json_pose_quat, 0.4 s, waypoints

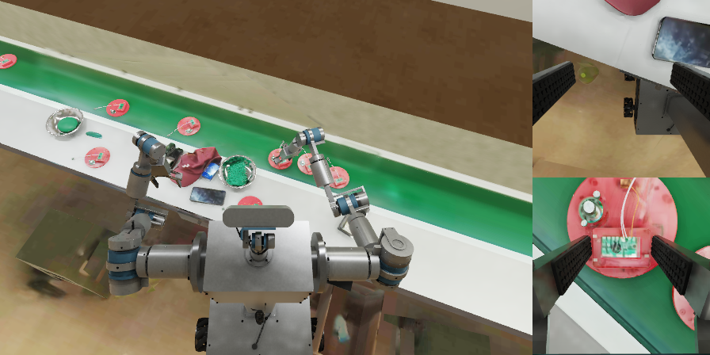R 619 -111 24, 28 14 -95, 42 -91 -1, 63. L 407 409 141, -2 -2 -100, 2 -100 2, 93. Camera -187 -8 1364, 47 -1 -88, 1 -100 2
{"right": {"position": [0.619, -0.111, 0.024], "rotation": [0.037, -0.964, -0.212, -0.153], "gripper": 0.063}, "left": {"position": [0.407, 0.409, 0.141], "rotation": [0.008, 1.000, 0.008, -0.011], "gripper": 0.093}}

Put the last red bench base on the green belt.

{"right": {"position": [0.620, -0.111, 0.017], "rotation": [0.036, -0.964, -0.214, -0.153], "gripper": 0.046}}
